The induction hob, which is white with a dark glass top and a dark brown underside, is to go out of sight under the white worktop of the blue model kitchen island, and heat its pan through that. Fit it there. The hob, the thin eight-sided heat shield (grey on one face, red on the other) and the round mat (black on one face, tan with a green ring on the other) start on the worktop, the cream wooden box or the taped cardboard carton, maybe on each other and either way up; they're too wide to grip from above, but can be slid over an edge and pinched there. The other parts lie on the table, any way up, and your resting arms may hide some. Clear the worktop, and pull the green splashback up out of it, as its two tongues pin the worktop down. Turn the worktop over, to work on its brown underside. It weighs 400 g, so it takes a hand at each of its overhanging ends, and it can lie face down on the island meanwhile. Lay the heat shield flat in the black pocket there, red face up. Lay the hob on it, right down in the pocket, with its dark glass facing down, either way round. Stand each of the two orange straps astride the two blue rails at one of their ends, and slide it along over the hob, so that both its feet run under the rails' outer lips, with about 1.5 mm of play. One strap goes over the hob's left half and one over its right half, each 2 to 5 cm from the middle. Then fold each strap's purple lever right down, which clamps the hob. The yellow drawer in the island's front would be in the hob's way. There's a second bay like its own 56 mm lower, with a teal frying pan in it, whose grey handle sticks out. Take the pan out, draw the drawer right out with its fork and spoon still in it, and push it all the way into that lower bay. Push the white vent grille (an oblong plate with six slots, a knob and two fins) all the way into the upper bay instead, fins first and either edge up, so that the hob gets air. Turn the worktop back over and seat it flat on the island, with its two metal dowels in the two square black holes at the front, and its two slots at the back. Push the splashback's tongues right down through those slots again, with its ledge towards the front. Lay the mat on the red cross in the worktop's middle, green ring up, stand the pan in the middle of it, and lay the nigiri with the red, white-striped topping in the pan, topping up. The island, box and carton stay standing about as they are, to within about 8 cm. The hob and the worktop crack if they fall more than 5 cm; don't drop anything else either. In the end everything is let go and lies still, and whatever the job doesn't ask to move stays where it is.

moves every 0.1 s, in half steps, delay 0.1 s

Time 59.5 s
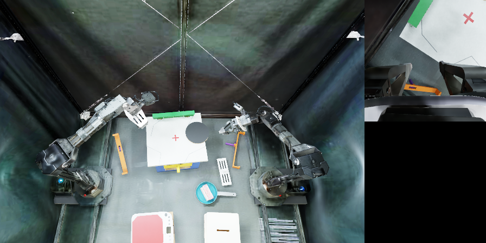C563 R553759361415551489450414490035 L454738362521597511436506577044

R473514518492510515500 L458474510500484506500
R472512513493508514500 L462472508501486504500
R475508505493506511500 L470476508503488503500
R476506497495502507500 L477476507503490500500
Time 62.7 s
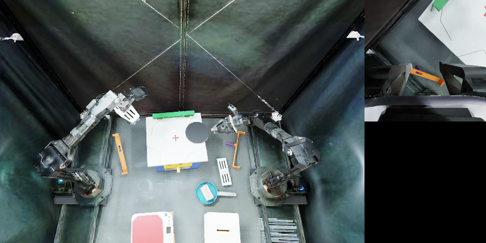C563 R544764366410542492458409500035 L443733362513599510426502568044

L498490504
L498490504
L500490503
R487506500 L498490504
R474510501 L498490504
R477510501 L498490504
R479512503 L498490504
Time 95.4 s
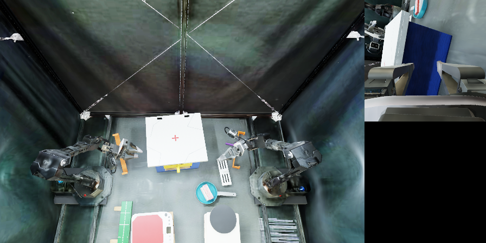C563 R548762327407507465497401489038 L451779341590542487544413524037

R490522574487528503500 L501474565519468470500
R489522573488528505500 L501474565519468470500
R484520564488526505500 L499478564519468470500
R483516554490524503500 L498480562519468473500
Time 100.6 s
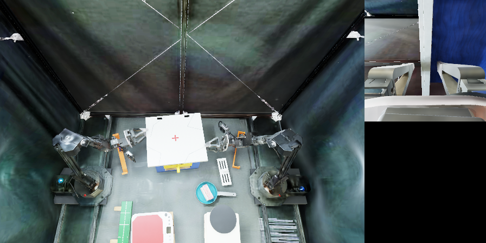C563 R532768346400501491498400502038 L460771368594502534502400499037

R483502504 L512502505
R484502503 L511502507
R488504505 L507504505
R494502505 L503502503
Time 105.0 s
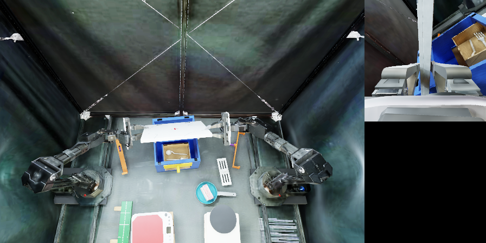C563 R528728352401503488489444582015 L462754360595521522494441581015

R501452528461502497490 L505468490462500493490
R499456527459502495490 L505470490462500493490
R499460530461502497490 L505472490462500493490
R499466530461502497490 L505474490462500493490
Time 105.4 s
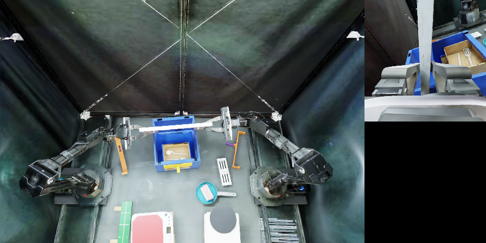C563 R528722356401503488487469594015 L463752356596524516493467594015

R499474533458502497490 L505478490461500494490
R499478533458502497490 L507480489461500494490
R499484533458502497490 L505480490462498493490
R498486531458502497490 L505482490462498493490
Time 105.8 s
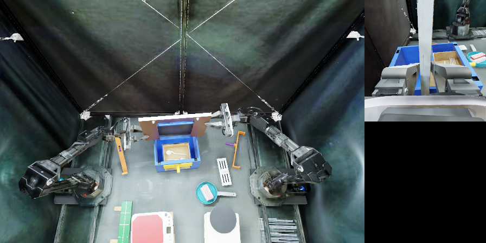C563 R528720360401504487487500599015 L463751351597525508492498600015

R498490531456502498490 L505484490459500493490
R499494533456502498490 L506486492459500493490
R499500533456504498490 L506488492459500493490
R499504533456502498490 L506490492459498493490
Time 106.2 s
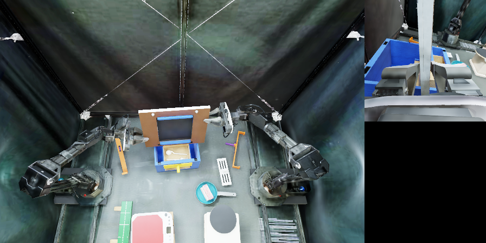C563 R527721364401504487489528595015 L464750346597523502492526596015

R499510533456502498490 L506492492459498493490
R496516532455502499490 L506496492459498493490
R498522531453502498490 L505500493458498491490
R496528530453502498490 L505502493458498491490
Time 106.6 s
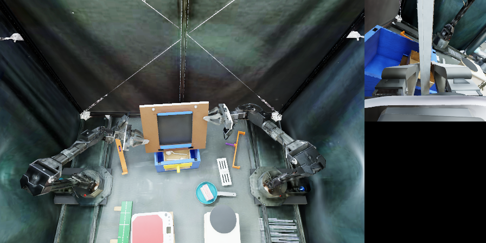C563 R527725367401503487490550586015 L464751343598521497493548587015

R497532527453502498490 L505506493457498492490
R497538527453504498490 L505508493457498492490
R497544527452504499490 L505512493457498492490
R498550525451504498490 L505514496455498491490
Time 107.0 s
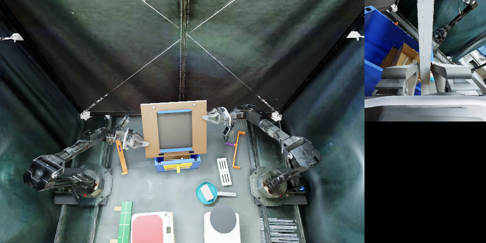C563 R527732371401502486492571570015 L465752340598517492494570571015

R498556523451502498490 L505516496454498492490
R498560520451502498490 L505518496454498492490
R500562518451502498490 L504520499457498492490
R500564516451502498490 L504520499457498492490
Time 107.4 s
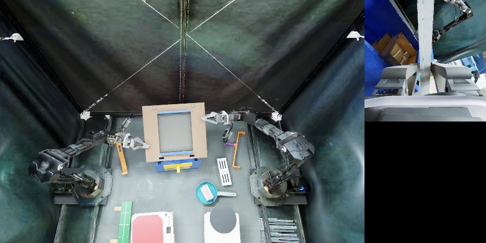C563 R526743373401502486495588547015 L465756337599511488496588548015

R499568514451504498490 L503522500455498494490
R499568511452504496490 L503522503457498492490
R499544508466502497490 L502514506471498493490
R500538506470502499490 L502514506476498494490
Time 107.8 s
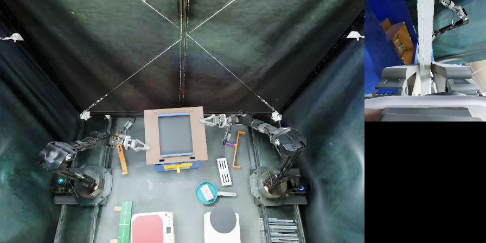C563 R526755374401501487498598522015 L465760336599504486499597523015

R500538506470502499490 L502512506478498495490
R501540504470502499490 L502512506478498495490
R500528506476502500490 L502508506483498496490
R500524503484502500490 L501508507489498496490
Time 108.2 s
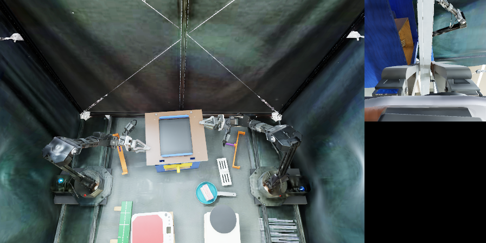C563 R526762375401501487500600508015 L465762336599501486500600509015

R500520503487502500490 L501508507492498497490
R501518502489502502490 L501510507495498497490
R500514503490502501490 L502508506497498497490
R500510503493502501490 L502506506497498497490
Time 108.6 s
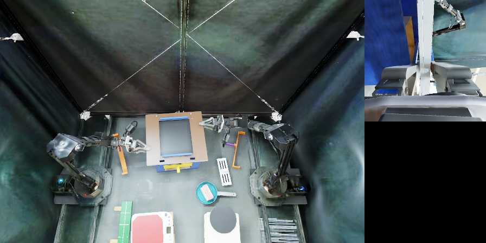C563 R526766375401500487500600502015 L465764336599499486501600503015

R500510503493502501490 L501506507
R500512500493502501490 L501506504499498498490
R500510500493502501490 L501506504
R498506501493502501490 L501502504
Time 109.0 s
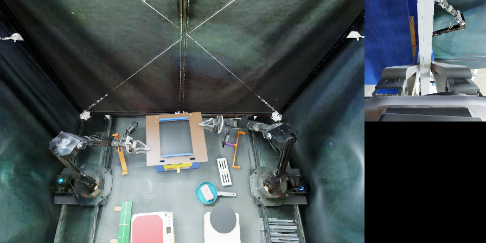C563 R526768375401500487500600499015 L465765336599499486501600500015

L501500507
L502498506
L501498504
L500498506
L501498504
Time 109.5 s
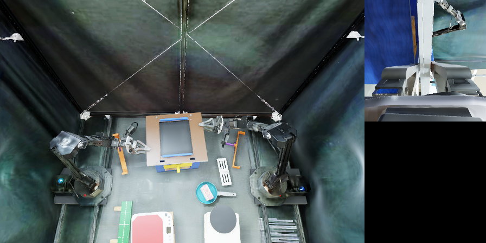C563 R526769375401500488500600499015 L465766336599499487501600500015

L501498504
L501498504
L501498504
hold
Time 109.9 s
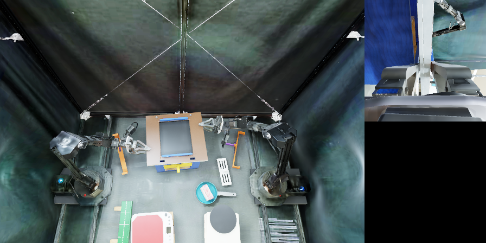C563 R526769375401500488500600498015 L465766336599498487501600500015

hold
hold
hold
hold
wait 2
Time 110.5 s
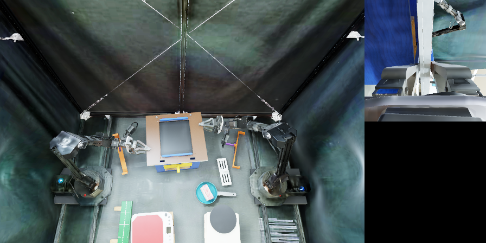C563 R526769375401499489500600497015 L465766336599498487502600500015

R500508500 L501508502
R501514502 L501514502
R501518502 L501516502
R500512500 L500510500
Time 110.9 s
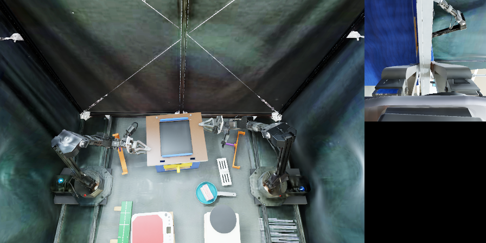C563 R526770375401500489500600496015 L466767336599498487502600501015

R500510503 L500508500
R498512501 L500510500
R498514501 L500512500
R500514503 L501512502
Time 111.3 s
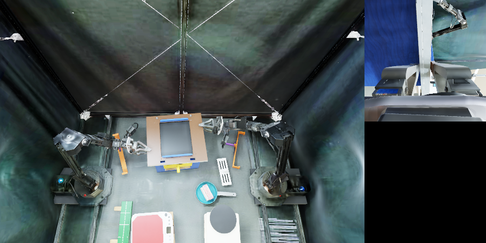C563 R527772375401499489499600496015 L466769336599498487502600501015

R500516503 L501514502498498501490
R500516503 L502514499
R500516503 L501512502
R500516503 L500512500
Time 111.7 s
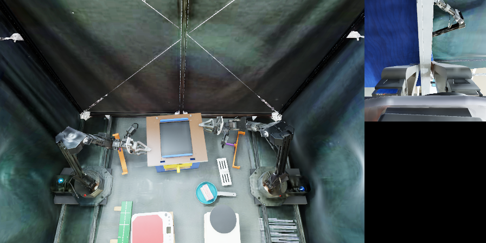C563 R527772375401497488498600495015 L466769336599496487504600501015

R500514503 L500512500
R500516503 L500512500
R500516503 L500512500
R500516503 L500512500
R500516503 L500512500
R500514503503498495514 L500510500498500504514
R500512503 L500508500
R498508501502500496511 L502504499497500505513
R498498504 L500500497
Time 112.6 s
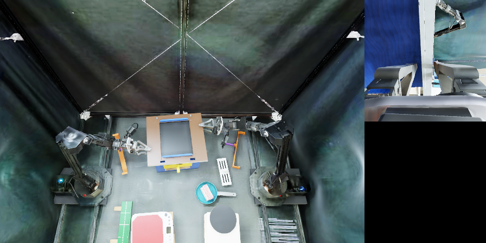C563 R527773375401499488500600495027 L466770337599497488503600502028

R498494504504500499509 L490498495497502503512
R501492504504500499509 L480498496496502501511
R512492505506500500510 L453500498497502503506
R524490506506500500506 L429502500
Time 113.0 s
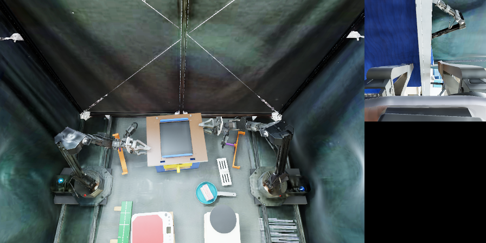C563 R527773375401500487500600494036 L464769337599497488504600503040

R545490509506502500500 L440502470509502513500
R561490513507502499500 L461500436522506523500
R559486510516502497500 L489502410528510526500
R548482507523502493500 L503506405529510525500
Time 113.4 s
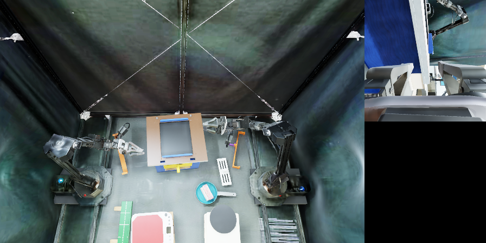C563 R533772376401500487500600495040 L456768333599505488497599513040

R531482500525500495500 L509510416520510520500
R523482499526500493500 L513512420518508518500
R521482497528500492500 L516514420517508520500
R521480500528500492500 L518512419517508520500
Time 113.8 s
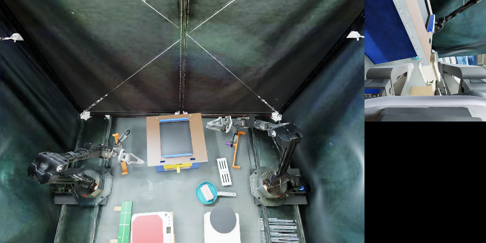C563 R538770376401504487503600507040 L458768319597518485488594531040

R521480500528502492500 L519514418518508518496
R521480500528502492500 L523516420518508518500
R521480500528502492500 L523518420518508518500
R520478499529502491500 L519516421517508520500
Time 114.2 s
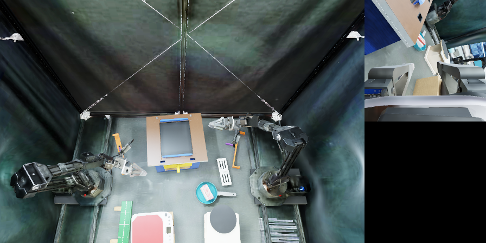C563 R541766375401510487507598520040 L462768305594528483482587546037

R520478499529500491500 L516514420520508520500
R518478500528500492500 L517508428520506520500
R520480502529502491500 L518502426521508521495
R521478500532502491500 L518496426522508523495
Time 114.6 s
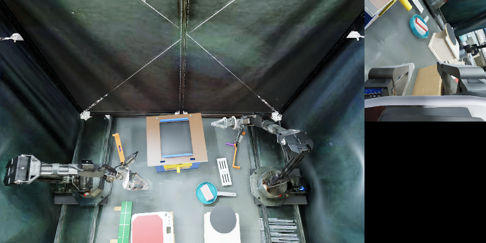C563 R543762374402516488511593534040 L464770291590540482477578558036

R520480502528502492500 L513494439521506519500
R521480500529502491500 L512492437522508523500
R521478500531502490500 L512490434525508526500
R520480502528502492500 L509492443518508524500
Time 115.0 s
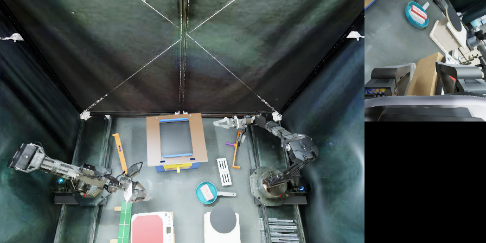C563 R546758374403522491515587547040 L466769280583553483472566570032

R520480502529502491500 L506488439516510525500
R521478500533502490500 L508484438519510528500
R518482503526502493500 L505486448515508521500
R518480503528502492500 L504484446515508524495
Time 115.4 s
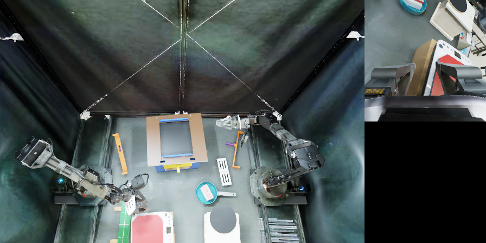C563 R548754373404527494519578560040 L467766269572567484469553579032

R523478502532502488500 L507480441519510528495
R526472499538502489500 L505476429523514533500
R526470499539502487500 L504474425523516536500
R526472499539502487500 L504474428523516536500
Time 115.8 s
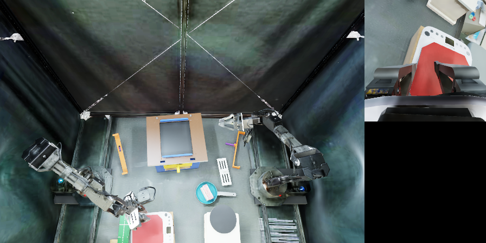C563 R551750372406533499522566572040 L467763258558581487468537587028

R526472499539502487500 L505474432521516534500
R526472499539502487500 L504476434521516534500
R527472501539502487500 L502478435521516534500
R525472502539502487500 L500482439521516534500
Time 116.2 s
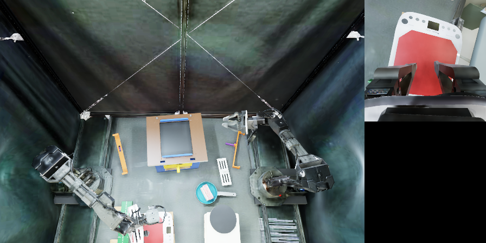C563 R555743370408538507526548584040 L467760246537593492474519595028

R525472502538502486500 L503484442521516534500
R525474502538502486500 L501492446521514534500
R525472502539502487500 L501496452523514533500
R519482507529502491500 L501498470515508521500
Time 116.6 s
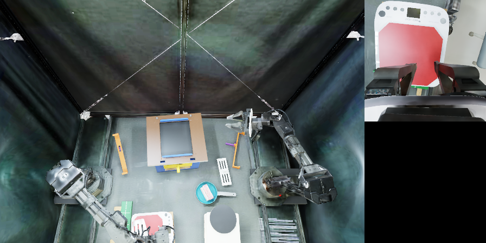C563 R558738368410542515528528592040 L467758236514599500484502599028

R516486507523502490500 L502504480513506515500
R515488508522504492500 L503510485510504512500
R515486508522502492500 L501512486510504512500
R512492511518502493500 L502506490509500508500
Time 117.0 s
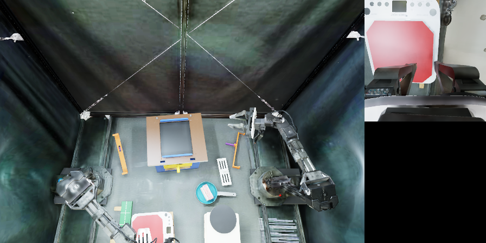C563 R560734367412543521529515594040 L467761231501600507492493599028

R512494511515502495500 L502504496507498502500
R510494512515502495500 L501504502
R509496511512502495500 L503504503
R508498512512502495500 L501506504
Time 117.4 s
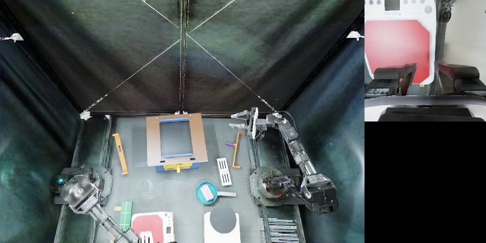C563 R561733367413543523530510595040 L467763229499600508493492599028

R508498512512502495500 L501508507
R508498512512502495500 L499510508504496499500
R508498512509502495500 L499510508504496499500
R508500512507502496500 L499504508504496499500
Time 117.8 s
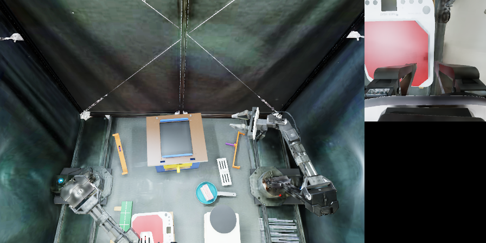C563 R562732367413543524530507595040 L467765229499600508494492599028

R505500512507502496500 L499500508504496499500
R506502513506502498500 L499498508504496499500
R506502513506502498500 L499498508504494499500
R505502512 L501498510506494498500
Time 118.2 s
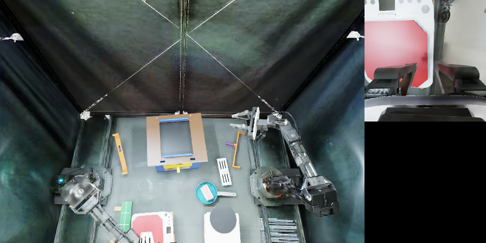C563 R562731367413543525530505595040 L467766229499600508494492599028

R505502512 L501496510506494498500
R505502512 L501494510505494496500
R506504513 L501494510505496496500
R506504513 L501494510505496496500
R503504510 L499494508503494497500
R503502510 L499492508503494497500
R502502509 L499492508503494497500
R502502509 L499492511506494498500
R502502509 L499492511506494498500
R502502509 L501492510505496496500
R502502509 L502494509505496496500
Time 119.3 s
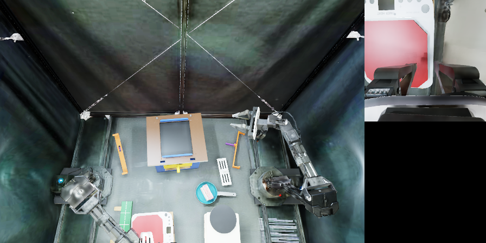C563 R562731367414543526531504595040 L467766229498600508494492599028

R502504509 L502494509505494496500
R502502509 L501492510505494496500
R502502509 L499494508503494497500
R502502506 L499494508503496497500
R502502506 L501492510505496496500
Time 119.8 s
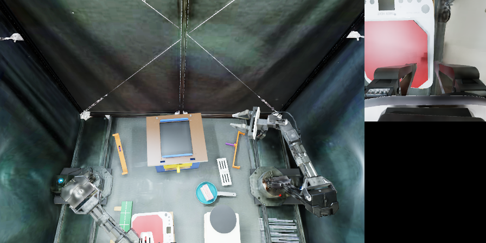C563 R562731367414543526531504595040 L467766229499600508494492599028

R502502506 L501492510505494496500
R502502506 L501492510505494496500
R502502506 L499492508503494497500
R502502506 L499492508503496497500
R502502506 L501492510505494496500
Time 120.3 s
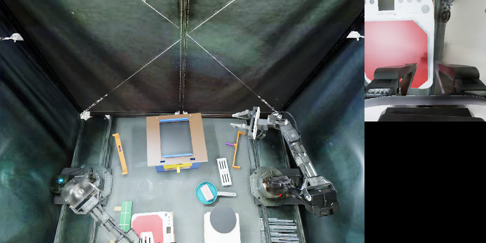C563 R562732368414543526531503595040 L467766229499600508494492599028

R502502506 L501492510505494496500
R500502506 L501492510505494496500
R500502506 L499492508503496497500
R501500504 L499492508503496497500
L501492510505494496500
L501492510505494496500
L501492510505494496500
L499492508503494497500
L499500508503494497500
L501506510503494497500
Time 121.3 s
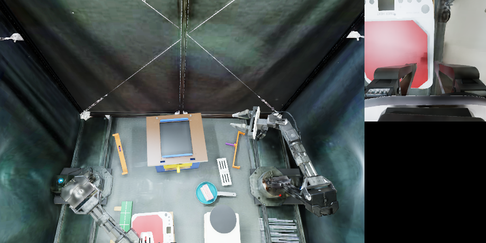C563 R563732368414544527531503595040 L467767229499600508494492600028

L501510510503494497500
L501506510503494497500
L502506511505494496500
L503508510503494497500
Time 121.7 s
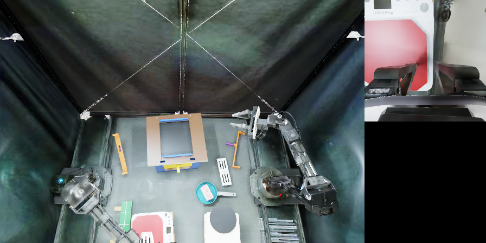C563 R563732368414544527531503595040 L467769229498600508494492600028

L502510511503494497500
L501510510503494497500
L501506510505494496500
L502506511506494498500
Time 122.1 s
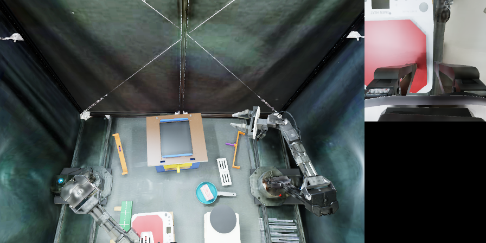C563 R563732368414544527531503595040 L467770229499600507494493600028

L502506511506494498500
L502506511504494499500
L502506511504494499500
L502506511506494500500
L502506511507494499500
L501506510507494499500
L500506524506494500500
L498504538506494500500
L499498548504494499500
L500496555507492499500
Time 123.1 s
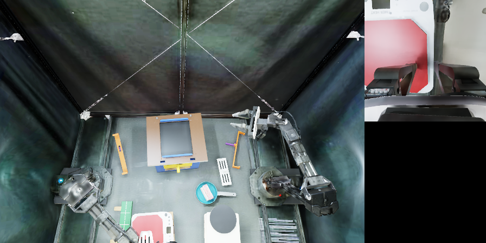C563 R563732368414544527531503595040 L467770230500600506495494600027

L503496547507492499500
L504492544507492499500
L504492544507492499500
L504492544506492498500
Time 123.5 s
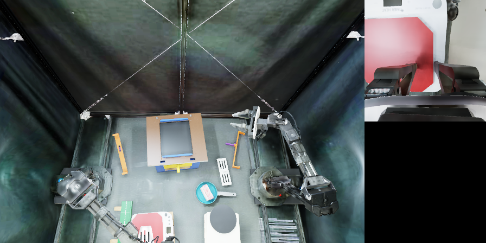C563 R563732368414544527531503595040 L466770234499600506495494600027

L505492540506492498500
L504492536505492496500
L504490536505492496500
L504494536505494496500
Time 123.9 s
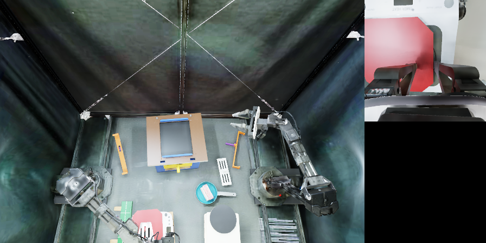C563 R563732368414544527531503595040 L465770238499600507495493600027

L506496537505494496500
L506496532505492496500
L505494525504492499500
L507494523504492499500
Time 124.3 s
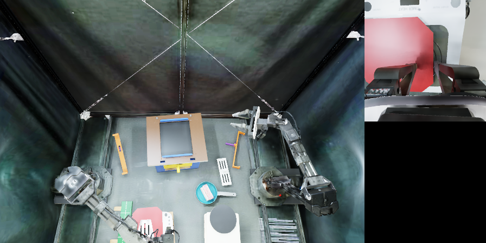C563 R563732368414544527531503595040 L465770240499600507495493600027

L507494520506492498500
L500500500500500500500
hold
hold
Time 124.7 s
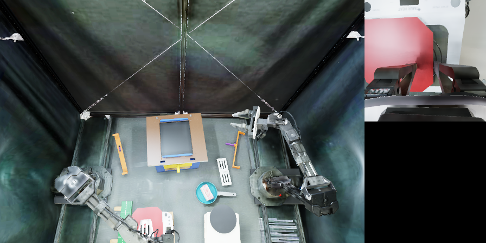C563 R563732368414544527531503595040 L465770240499600506497494600027

L501500504
L501500504
L501500504
L501500504
L501500504
L501500504
L501500504
L501500504
L501500504
hold
L501500502500498500500
L500500500500500500500
hold
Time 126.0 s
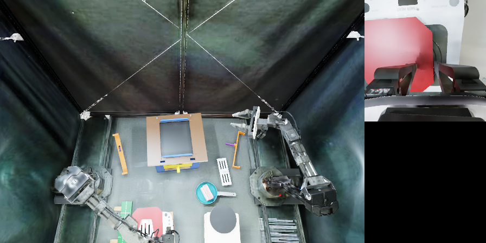C563 R563732368414544527531503595040 L465770240498600505498495600027

hold
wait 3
L499500508
L499498514
L498498520
